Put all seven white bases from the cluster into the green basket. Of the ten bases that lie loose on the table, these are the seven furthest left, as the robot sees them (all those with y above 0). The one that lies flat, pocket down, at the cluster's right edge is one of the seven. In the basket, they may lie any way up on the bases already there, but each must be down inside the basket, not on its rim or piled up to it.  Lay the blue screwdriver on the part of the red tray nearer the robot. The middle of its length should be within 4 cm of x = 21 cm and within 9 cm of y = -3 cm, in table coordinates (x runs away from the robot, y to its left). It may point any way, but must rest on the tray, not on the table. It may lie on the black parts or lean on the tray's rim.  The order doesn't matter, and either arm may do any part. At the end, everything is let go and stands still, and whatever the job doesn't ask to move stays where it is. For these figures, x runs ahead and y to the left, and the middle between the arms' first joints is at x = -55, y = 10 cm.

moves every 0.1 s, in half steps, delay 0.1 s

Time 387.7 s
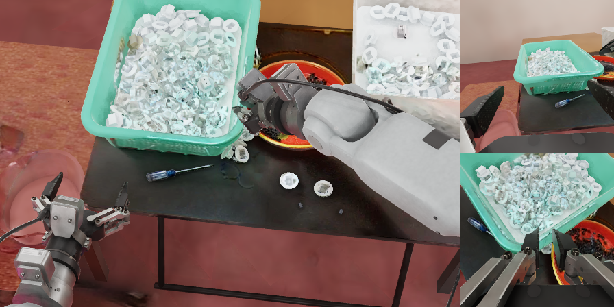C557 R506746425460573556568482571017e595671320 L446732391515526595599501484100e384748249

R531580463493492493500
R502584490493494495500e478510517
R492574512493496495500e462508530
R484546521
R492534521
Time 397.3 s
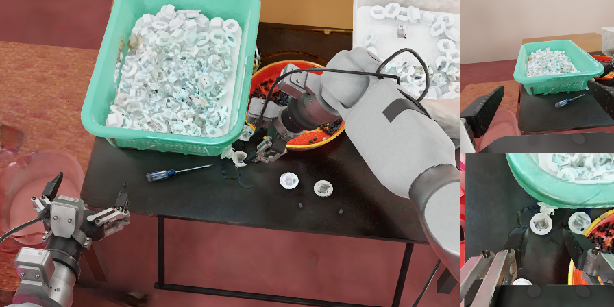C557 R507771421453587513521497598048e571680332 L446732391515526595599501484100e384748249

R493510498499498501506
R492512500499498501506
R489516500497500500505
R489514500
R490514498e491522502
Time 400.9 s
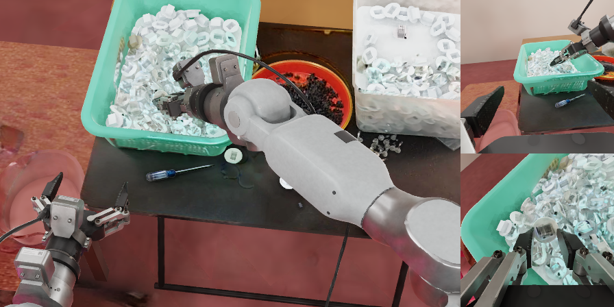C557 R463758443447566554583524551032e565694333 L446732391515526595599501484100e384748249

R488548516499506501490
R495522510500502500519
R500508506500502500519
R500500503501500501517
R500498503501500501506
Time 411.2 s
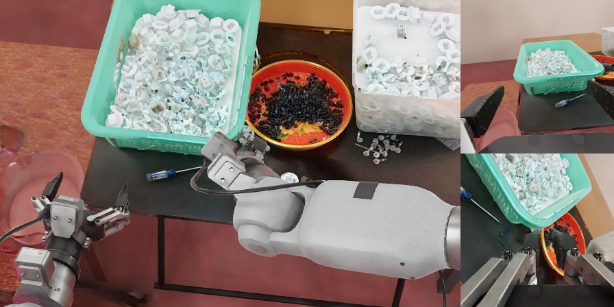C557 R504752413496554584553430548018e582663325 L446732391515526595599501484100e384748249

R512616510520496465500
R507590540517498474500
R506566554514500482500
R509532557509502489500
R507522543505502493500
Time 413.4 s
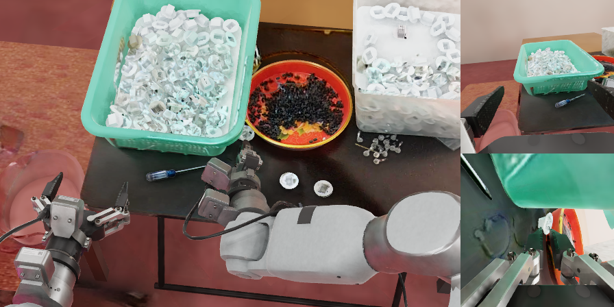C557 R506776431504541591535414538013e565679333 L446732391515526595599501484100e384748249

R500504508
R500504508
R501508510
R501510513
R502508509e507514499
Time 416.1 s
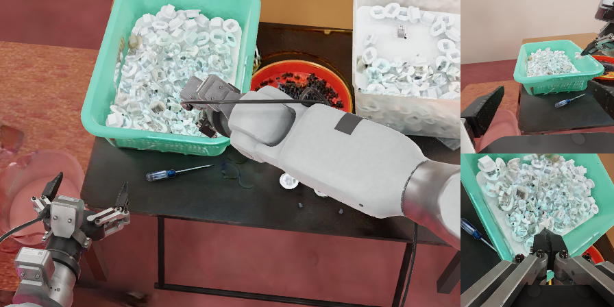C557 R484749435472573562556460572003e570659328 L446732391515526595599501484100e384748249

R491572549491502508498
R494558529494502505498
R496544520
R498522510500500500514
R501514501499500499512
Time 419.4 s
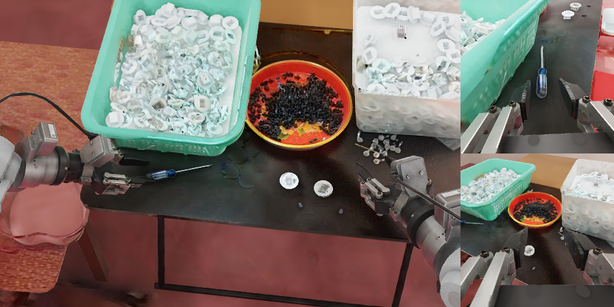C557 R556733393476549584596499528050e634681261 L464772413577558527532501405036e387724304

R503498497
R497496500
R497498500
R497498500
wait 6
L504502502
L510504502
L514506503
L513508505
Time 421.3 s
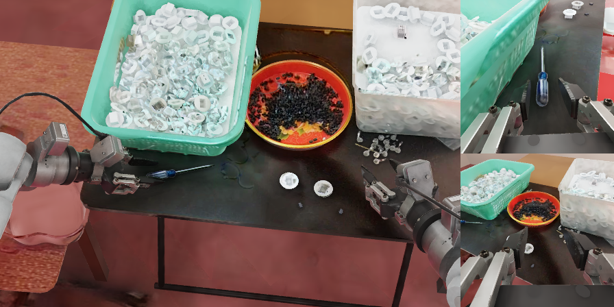C557 R556733392476549584596499528050e634681259 L468774414577558526532500405036e390725306

L507508505
L510512505
L510514505
L508514503
L506514503
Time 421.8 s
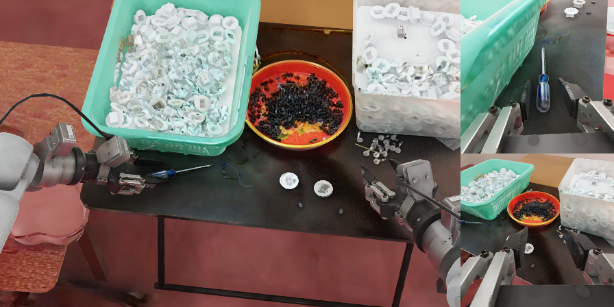C557 R556733392476549584596499528050e634681259 L470776415577558526532501405036e392726307

L504518502
L503518500
L501512499500498500464
L500504500500500500464
L500502500500500500475
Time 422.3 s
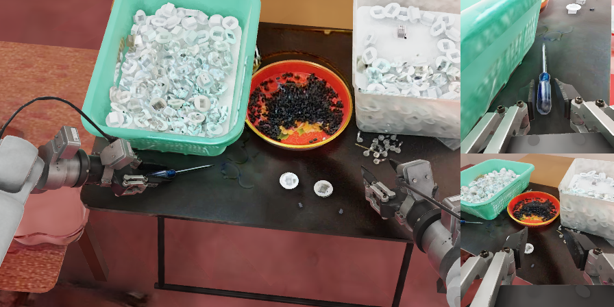C557 R556733392476549584596499528050e634681259 L471779415577558526532501405015e393727308

L499500501500500500486
L500500500500500500486
L500500500500500500486
L515480489
L529460479
L562446464500496500490
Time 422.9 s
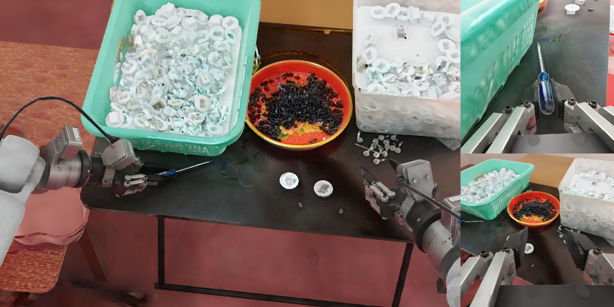C557 R556733392476549584596499528050e634681259 L474776414577558526532501405015e392727307

L585446457501492501490
L614452458500492503490
L622456467500490503490
L631460486500488503490
L632466499497486503490
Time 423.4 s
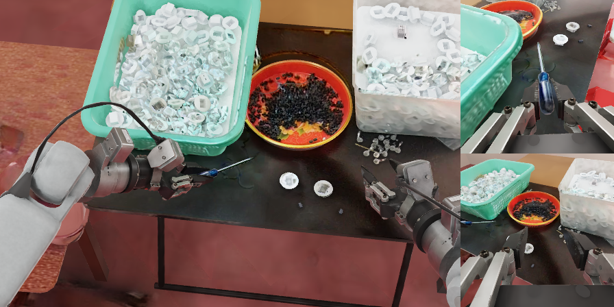C557 R556733392476549584596499528050e634681259 L498766408571562534543501410015e395728308

L628472521497486503490e552462569
L623474539498484504490e544412590
L598492562500484511490
L590500572500486511490
L569508581497486508490e594448563
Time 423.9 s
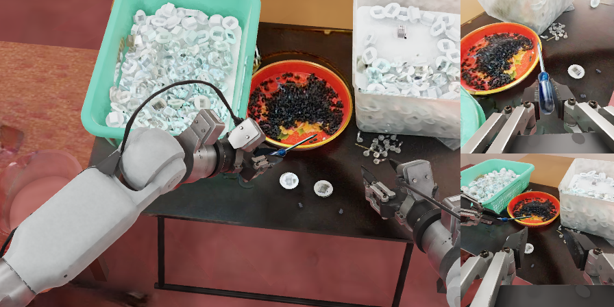C557 R556733392476549584596499528050e634681259 L527761419563565542555500417015e411719323

L550510584497488506490e591450552
L529520582498488507490
L524528570498490504490
L520534552499492501490
L512536540499494501490e549474515
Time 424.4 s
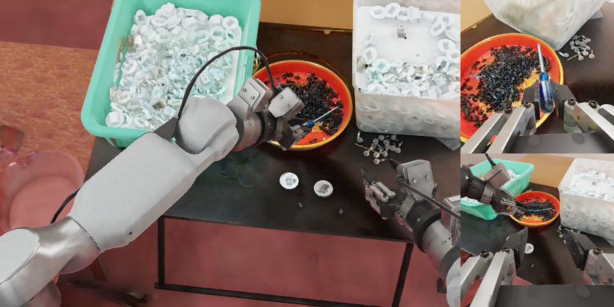C557 R556733392476549584596499528050e634681259 L538766436558567546561501421015e430711332

L506532524e533472513
L498526518
L497516508500498503516
L500508503499498501516
L500504500499500501513
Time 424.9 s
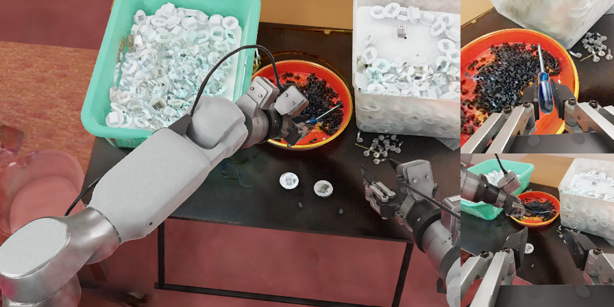C557 R556733392476549584596499528050e634681259 L540771439557568546562501422026e437708334

hold
hold
hold
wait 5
L492480494
L484462488
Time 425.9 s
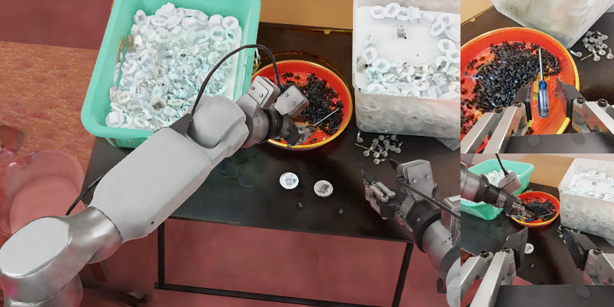C557 R556733392476549584596499528050e634681259 L539771439556569545562501422029e435707334

L473436479501500499506
L466428469501500499506
L466434466501500499508e424454497
L470444468502502496506e434448496
L471462475504502502505
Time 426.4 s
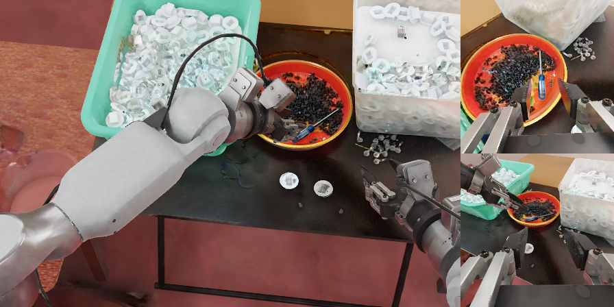C557 R556733392476549584596499528050e634681259 L531756432557568546563500422037e422702333

L477476481
L495488486
L499492496e493480501
L500496500e497482503
L496498501
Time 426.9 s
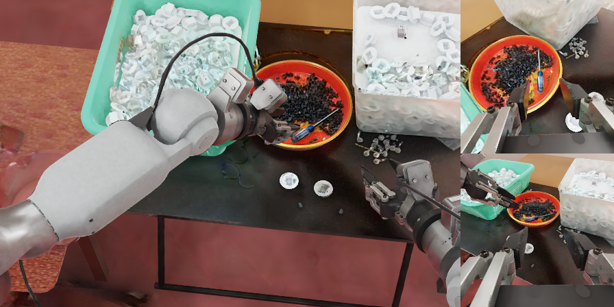C557 R556733392476549584596499528050e634681259 L528753430556569546562502422039e417698333

hold
hold
hold
hold
hold
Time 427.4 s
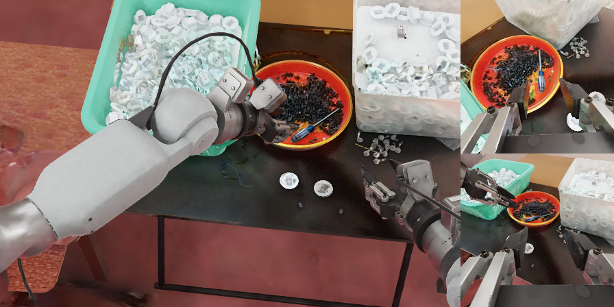C557 R556733392476549584596499528050e634681259 L528753430556568547562502422039e416697333

hold
hold
hold
hold
hold
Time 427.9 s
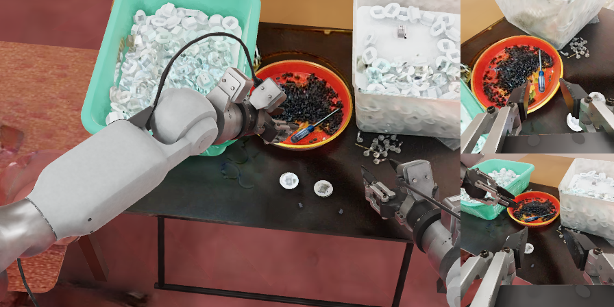C557 R556733392476549584596499528050e634681259 L528753430556568547563502422039e416697333

hold
hold
hold
hold
hold
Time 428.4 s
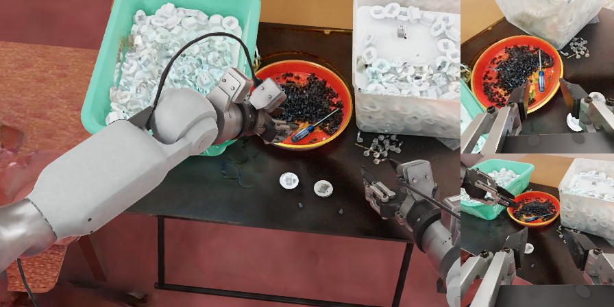C557 R556733392476549584596499528050e634681259 L528753430556568547563502422039e416697333

done
